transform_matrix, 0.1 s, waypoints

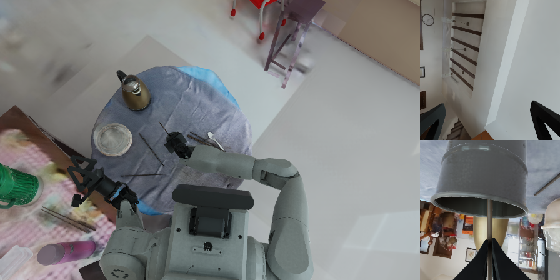R 530 243 136, 61 51 -61, -69 72 -9, 5. L 232 436 619, 37 66 66, -52 -44 73, 89. Camera 70 9 1403, 34 2 -94, 10 -100 2
right matrix: -0.394 -0.687 0.610 0.530 -0.471 0.721 0.508 0.243 -0.789 -0.087 -0.608 0.136; gripper: 0.005
left matrix: -0.773 -0.515 0.370 0.232 0.610 -0.442 0.658 0.436 -0.175 0.734 0.656 0.619; gripper: 0.089

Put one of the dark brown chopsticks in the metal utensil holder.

right matrix: -0.393 -0.684 0.615 0.531 -0.465 0.725 0.508 0.243 -0.794 -0.087 -0.602 0.138; gripper: 0.000
left matrix: -0.772 -0.515 0.373 0.232 0.611 -0.437 0.660 0.435 -0.177 0.737 0.652 0.620
